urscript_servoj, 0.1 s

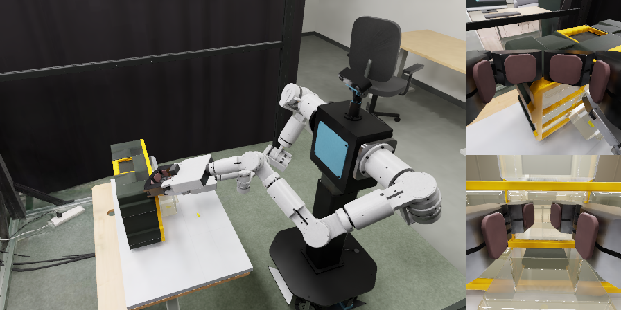R joints 119 -89 43 74 -69 -43 -93, 823 -231 171, 100 1 5, 1 -100 -2, 35. L joints -149 -102 145 -77 -6 60 -39, 861 -78 323, 80 -47 -37, -52 -86 -2, 0. Torso joints 48. Base. Camera 891 1025 1174, -28 -78 -56, -94 34 0
servoj([2.0773, -1.5517, 0.7528, 1.2851, -1.2024, -0.7570, -1.6192]) # right
rq_move(166) # right
servoj([-2.6043, -1.7772, 2.5286, -1.3360, -0.1111, 1.0451, -0.6742]) # left
rq_move(255) # left
set_torso([0.048])
set_base([0.000, 0.000, 0.0000])

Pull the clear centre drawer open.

servoj([2.0553, -1.5516, 0.7532, 1.3175, -1.1998, -0.7700, -1.6326]) # right
rq_move(167) # right
set_base([0.000, 0.000, 0.0004])
